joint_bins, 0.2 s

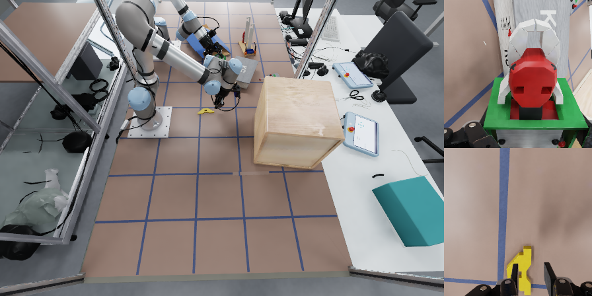R joints 86 -77 114 -108 -94 -10, 420 -291 68, -34 -4 -94, 12 -99 -1, 32. L joints -108 -97 -140 12 80 -83, 444 40 155, 60 -37 -71, 62 -34 71, 80. Camera 421 -1124 993, 3 49 -87, 100 -3 2

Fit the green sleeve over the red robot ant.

128 128 128 128 128 128 93 120 124 126 139 148 149 112
